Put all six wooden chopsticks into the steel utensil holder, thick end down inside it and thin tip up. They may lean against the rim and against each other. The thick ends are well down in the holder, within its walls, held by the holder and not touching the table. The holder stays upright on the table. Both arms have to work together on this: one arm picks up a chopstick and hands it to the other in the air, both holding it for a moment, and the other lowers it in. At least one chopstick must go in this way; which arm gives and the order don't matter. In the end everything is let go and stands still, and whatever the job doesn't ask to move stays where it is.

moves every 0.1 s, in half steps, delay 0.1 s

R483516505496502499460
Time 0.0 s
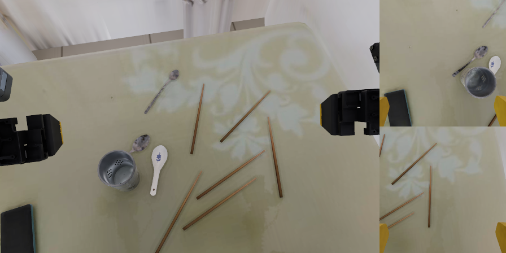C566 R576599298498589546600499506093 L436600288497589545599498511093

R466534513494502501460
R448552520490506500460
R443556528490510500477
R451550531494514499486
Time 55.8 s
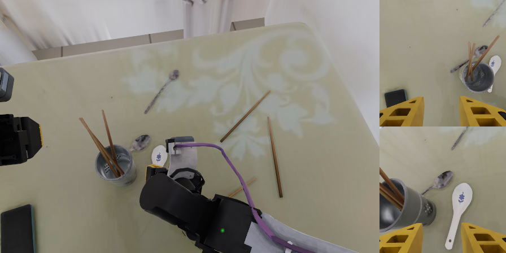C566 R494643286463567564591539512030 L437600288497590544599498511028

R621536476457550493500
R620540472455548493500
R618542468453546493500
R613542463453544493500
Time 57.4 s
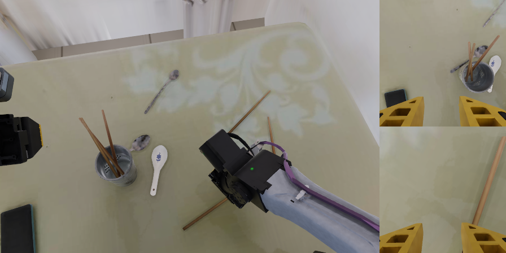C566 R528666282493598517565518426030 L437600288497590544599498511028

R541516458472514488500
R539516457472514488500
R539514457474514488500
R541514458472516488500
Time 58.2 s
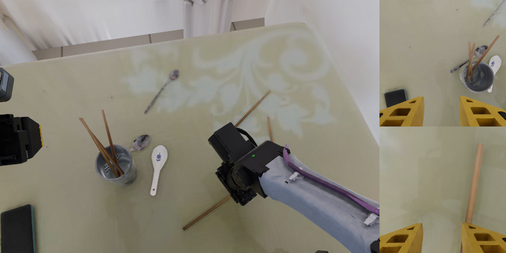C566 R531670282493599508557510419030 L437600288497590544599498511028

R531500458482504487500
R530500460482504487500
R530500460482504487500
R530498462482504487500
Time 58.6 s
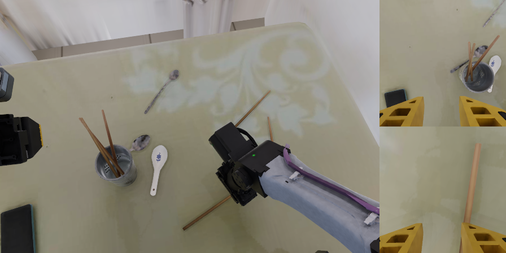C566 R532670281495600505557508418030 L437600288497590544599498511028

R526498465485504490500
R522498473487502490500
R515498480491502493500
R510498487495500495500
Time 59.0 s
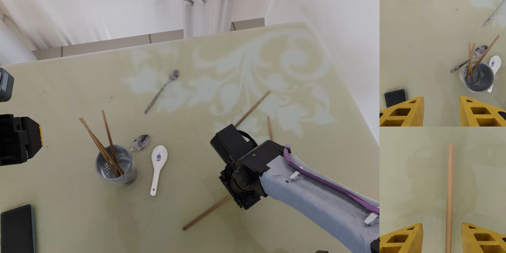C566 R534670277498600500556501417030 L437600288497590544599498511028

R505496495
hold
R497498504
R497498506
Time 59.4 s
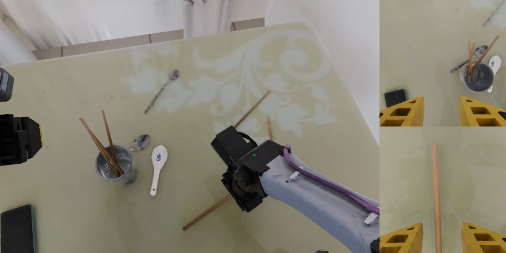C566 R535670276500600498556499417030 L437600288497590544599498511028

R497496506
R497498506
R497498506
R497498506
R497498506
R497498506
R497498506
R497498506
R497498506
R497498504
R497498504
R493502509
R490506515504500503500
R490506515
R490512515
R492518511
R495522509
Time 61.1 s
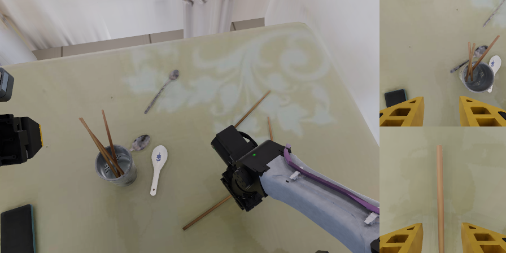C566 R534670277498600500556501417030 L437600288497590544599498511028

R497528506
R500526502
R500524498
R503522494
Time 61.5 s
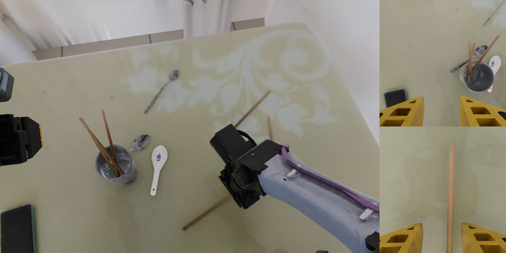C566 R533671279497600502555503417030 L437600288497590544599498511028

R505522493494500497500
R505522491494500497500
R505522491494500497500
R503518492
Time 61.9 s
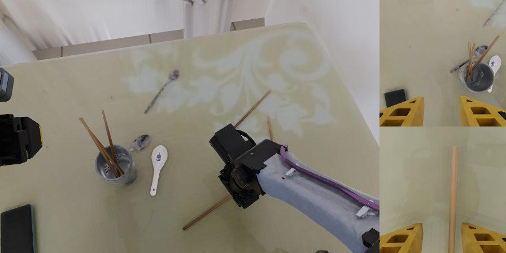C566 R533673279498600501555502417030 L437600288497590544599498511028

R503510492
R503508494
R503508494
R503508494498500500470
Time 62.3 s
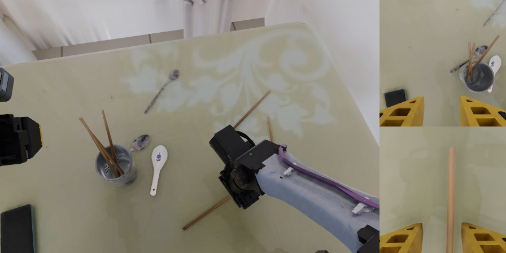C566 R534673279498600500555501417030 L437600288497590544599498511028

R503508494498500500470
R501508496498500500487
R501508496
R501508496
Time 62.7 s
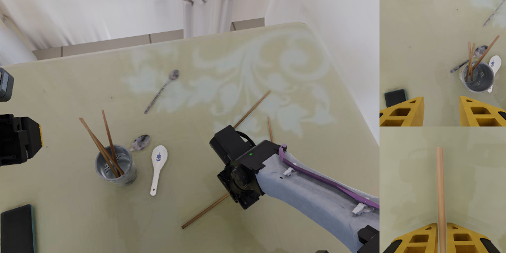C566 R534673278498600500556501417004 L437600288497590544599498511028

R503506496
R498482498500500500497
R494458501502498500497
R481426507510490502497
R466396513516484500497
R446378520528474502497
R440378519535468499497
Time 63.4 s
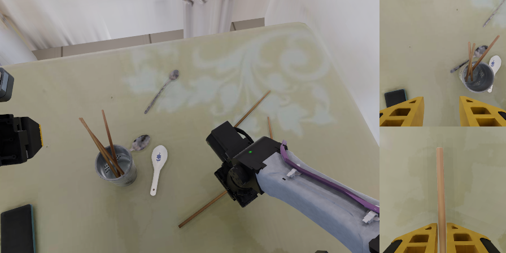C566 R528664281495600506560508420004 L437600288497590544599498511028

R445386516537464496497
R449390518539462494497
R448388524543462495497
R445384528545462495497
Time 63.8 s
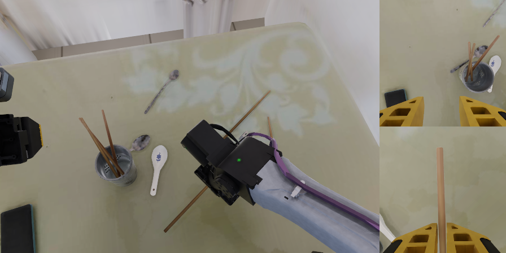C566 R516651283490597522575522438004 L437600288497590544599498511028

R443380530547462497497
R441378531549462497497
R441380531549462497497
R438382533551460498497
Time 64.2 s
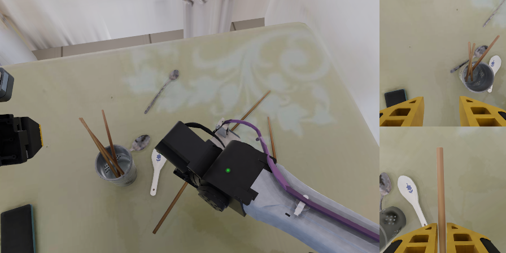C566 R506639286484592536584531456004 L437600288497590544599498511028

R434384534551460498497
R430388536551460498497
R421386540553460500497
R414386543552460502497
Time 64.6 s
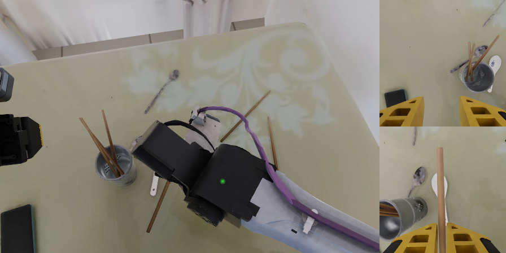C566 R497628289477585547591536481004 L437600288497590544599498511028

R410382543554460504497
R408378543556460507497
R407376540555460509497
R407374540555460510497
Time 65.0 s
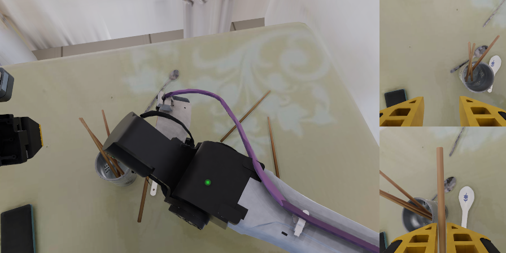C566 R485617293466575556593537507004 L437600288497590544599498511028

R411384537555460510497
R414392533557460513497
R421406526555458512497
R422416520554456514497
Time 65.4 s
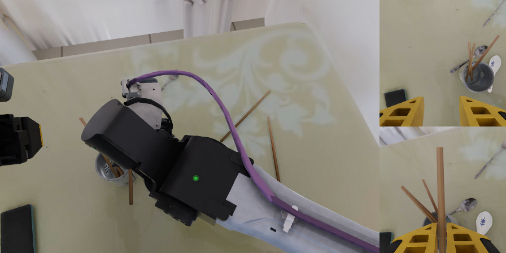C566 R476609298454564562589533531004 L437600288497590544599498511028

R423430514552454514497
R429444511550456514497
R442444509540466514497
R446440508538470518497
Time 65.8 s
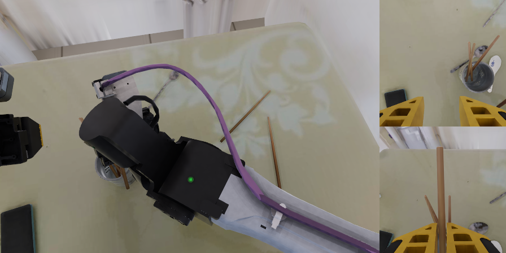C566 R468608300441553562580526554004 L437600288497590544599498511028

R452438509534472517497
R458446508532474517497
R460448508530476515497
R463450506528478514497
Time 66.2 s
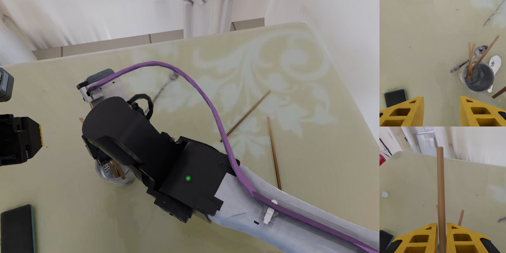C566 R464606301434545560573521565004 L437600288497590544599498511028

R463450506528478514497
R465452507526480514497
R471454504522484516497
R477454503518488515497
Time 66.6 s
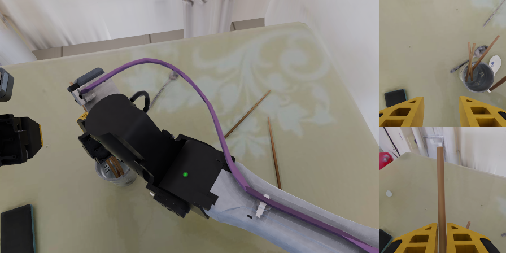C566 R461605302429541557567517572004 L437600288497590544599498511028

R484456502514492514497
R486454502512494514497
R488456502512496514497
R488456502510496514497
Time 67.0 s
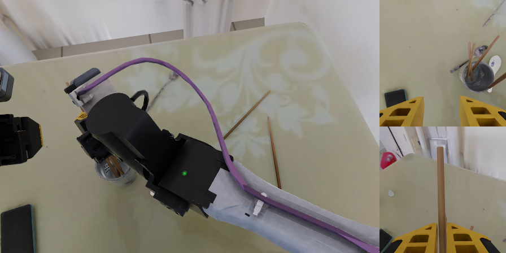C566 R460604302427538556565516574004 L437600288497590544599498511028

R490462502510498512497
R491468503507498509497
R494474501505498507497
R496482501503500505497
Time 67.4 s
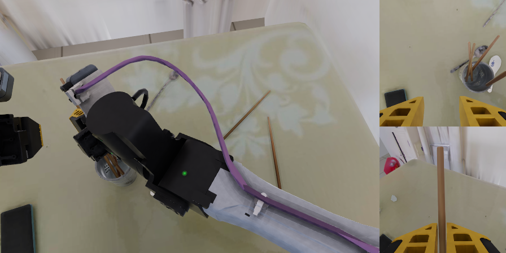C566 R459602302425535556564516575004 L437600288497590544599498511028

R498484502
R500488500
R500488500
R500490500
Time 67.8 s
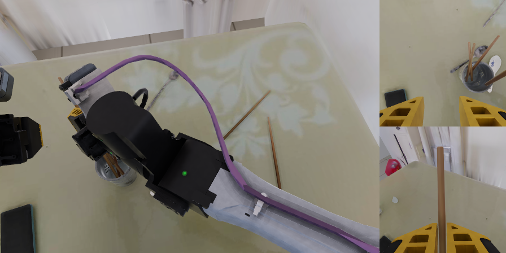C566 R458601302425534556564516576004 L437600288497590544599498511028

R500490500
R500494500
hold
hold
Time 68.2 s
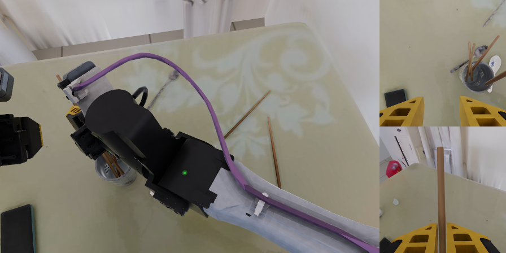C566 R458600302424532557563516576004 L437600288497590544599498511028

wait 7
R502528498
R504554499
R505584497
R507606495
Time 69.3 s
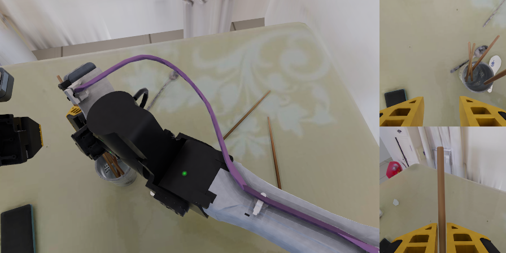C566 R459604302424533556563516576004 L437600288497590544599498511028

R505596495
R501586496
R498578498503500507497
R498576498
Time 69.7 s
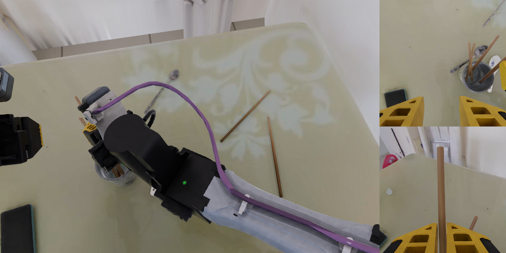C566 R460618301425534556564516575004 L437600288497590544599498511028

R501568496
R501548496
R501542494
R501540494
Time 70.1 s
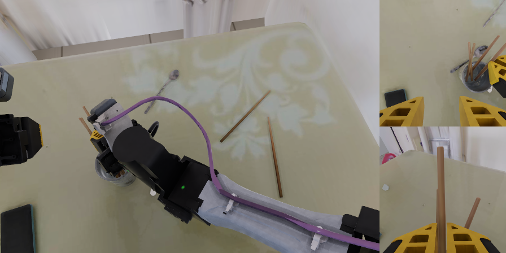C566 R459624302424532557563516576004 L437600288497590544599498511028

R503546492
R503550492
R505550491
R505548491
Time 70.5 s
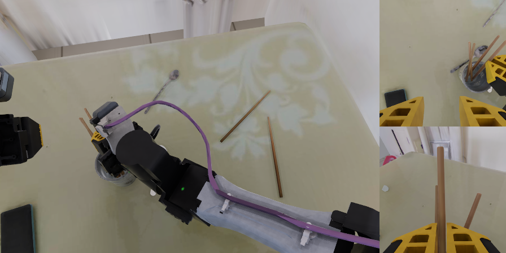C566 R459627302424531557563516576004 L437600288497590544599498511028

R505548491
R505544491
R505540491
R505534491
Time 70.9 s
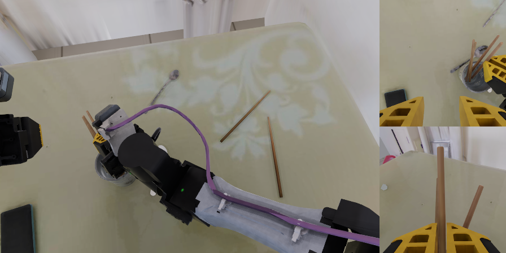C566 R459629302424531557563517576004 L437600288497590544599498511028

R505532491496500497528
R505534491497500495528
R505534491497500495520
R505530491
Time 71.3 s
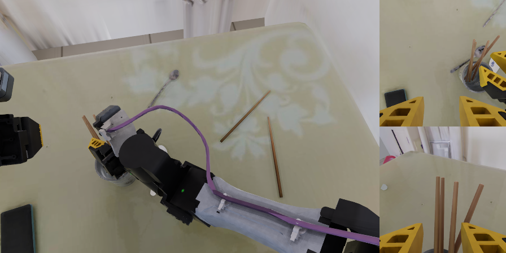C566 R460631301424531557563516576030 L437600288497590544599498511028

R503520494
R500506498
hold
hold
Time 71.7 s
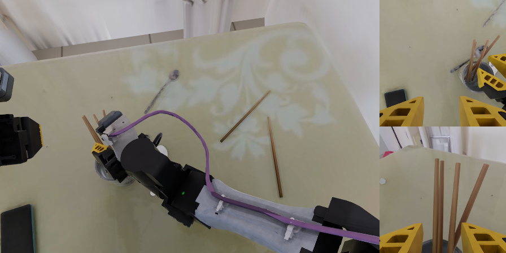C566 R460633300424533556563516576030 L437600288497590544599498511028

hold
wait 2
R520496489498502500500
R540490478
R568488478490508498500
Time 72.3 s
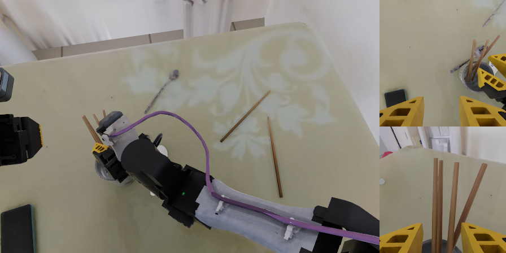C566 R462636300425535556564515575030 L437600288497590544599498511028

R587464487486514502500
R592458510479524503500
R597482529472530500500
R582510533471528493500
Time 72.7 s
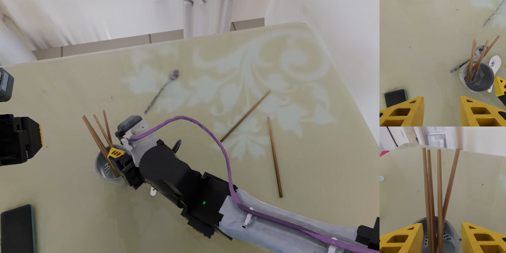C566 R472630299428536560568522569030 L437600288497590544599498511028

R584530531465528489500
R587530529463528490500
R577514524469524493500
R581502529468528495500
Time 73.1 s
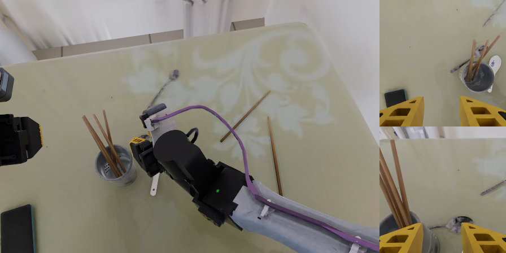C566 R483637305440549563579527555030 L437600288497590544599498511028

R581498527466528497500
R565490522472522500500
R569484527472524500500
R569484525469524501500
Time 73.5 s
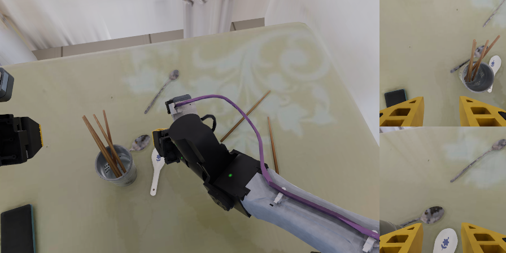C566 R494642310451560563587530538030 L437600288497590544599498511028

R559480521473520502500
R565486524471522502500
R568494521467522501500
R560496517467518501500
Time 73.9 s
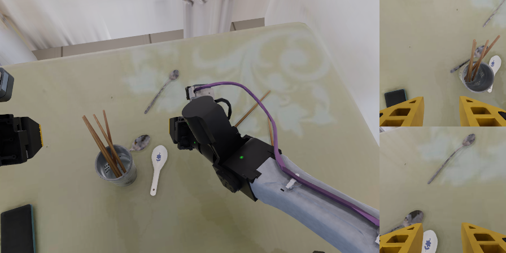C566 R504641315461567563592533523030 L437600288497590544599498511028

R568506521465520501500
R568520519462520498500
R564526516462520498500
R566526516460520498500
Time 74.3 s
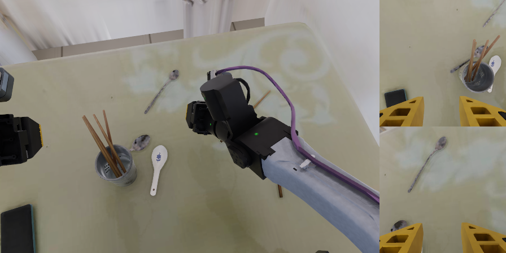C566 R515643322470575559594534506030 L437600288497590544599498511028

R568524517460522498500
R565518514462520500500
R569520513462522500500
R571522511460522500500
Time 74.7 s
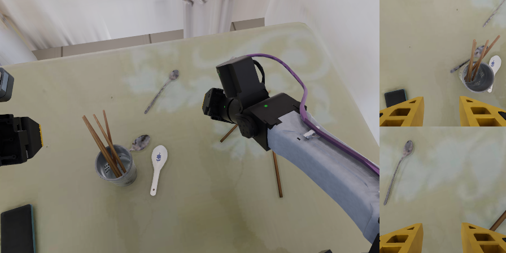C566 R525646328478582552594532489030 L437600288497590544599498511028

R563520510462520500500
R567524510460522500500
R568528506456524499500
R559524501459520502500
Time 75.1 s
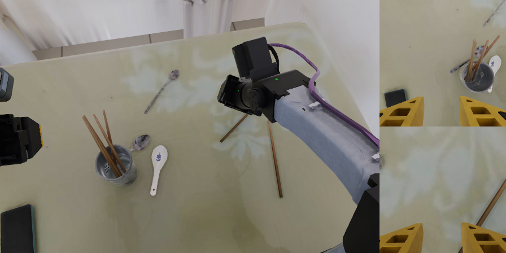C566 R535650335486589544592528474030 L437600288497590544599498511028

R561532497455524501500
R560542491451528501500
R545532487459522502500
R543544480455526501500
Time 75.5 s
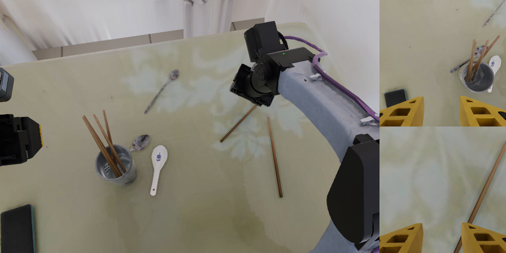C566 R544655341492594533588522459030 L437600288497590544599498511028

R542544476455528501500
R534534479461524502500
R536536475462526500500
R535530469462524500500
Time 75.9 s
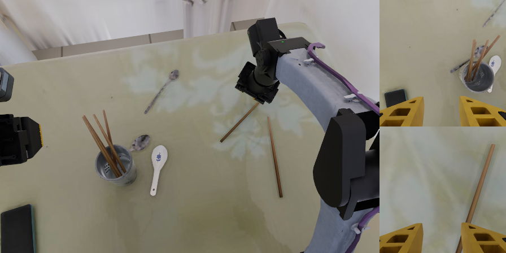C566 R548662343496598522583515447030 L437600288497590544599498511028

R532524477464522500500
R531522472465520501500
R528514466469516501500
R524510463470514499500
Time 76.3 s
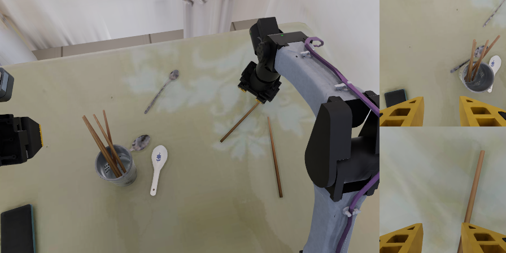C566 R551667345497599514579511439030 L437600288497590544599498511028

R520506465472514500500
R521508469474514500500
R524512463472514500500
R526512464472514500500
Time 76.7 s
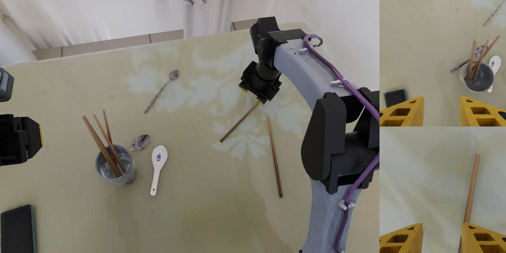C566 R552669346498599510576508436030 L437600288497590544599498511028

R524508465472512500500
R520502465476510500500
R516498462478508501500
R514496460478506501500
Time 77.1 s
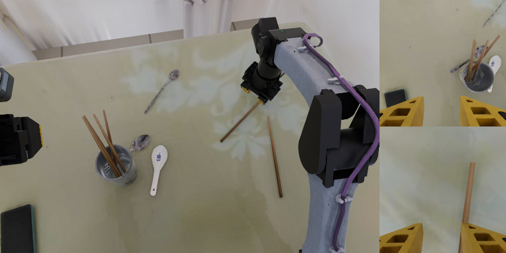C566 R553670347498600508574506434030 L437600288497590544599498511028

R514494460480506501500
R514494462480506501500
R514496462480506501500
R512496463482504501500
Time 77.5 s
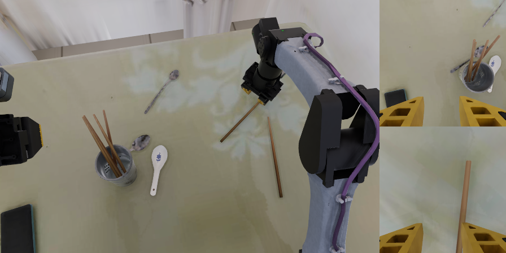C566 R554670346499600506574505432030 L437600288497590544599498511028

R505498466482502501500
R501502468484502502500
R498502475488500500500
R497502481492500501500
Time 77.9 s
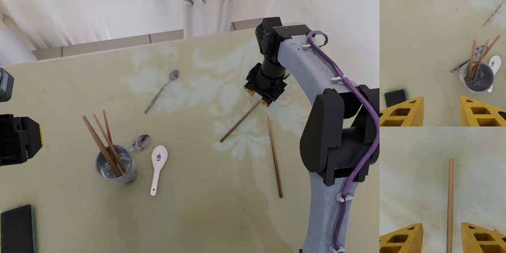C566 R556669343499600501573501431030 L437600288497590544599498511028

R496502489
R497502493
hold
hold
